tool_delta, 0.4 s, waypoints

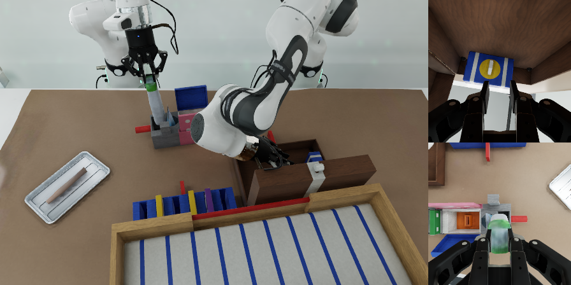R -192 612 691, 10 93 -35, -98 4 -17, 24. L 227 766 514, 78 61 13, -26 13 96, 30. Camera 860, 0 80 60, 100 0 0

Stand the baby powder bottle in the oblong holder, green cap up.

R508504507497501500476 L495486514506483523499
